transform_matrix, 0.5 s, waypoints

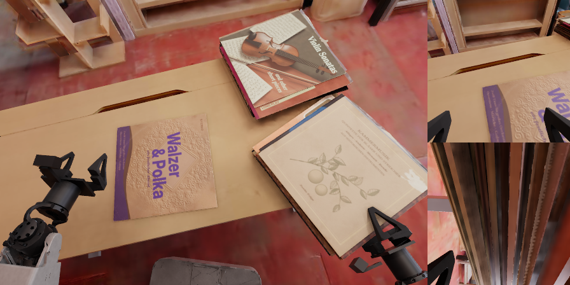R 385 -468 29, 87 46 -15, 13 7 99, 89. L 443 250 173, 93 0 -36, 0 -100 -1, 89. Camera 280 -152 725, 37 14 -92, 11 -99 -10
right matrix: -0.471 0.126 0.873 0.385 0.882 0.074 0.465 -0.468 -0.006 0.989 -0.146 0.029; gripper: 0.089
left matrix: 0.356 0.000 0.934 0.443 -0.011 -1.000 0.004 0.250 0.934 -0.011 -0.356 0.173; gripper: 0.089

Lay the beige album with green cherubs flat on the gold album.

right matrix: -0.471 0.136 0.872 0.383 0.882 0.068 0.466 -0.468 0.004 0.988 -0.152 0.011
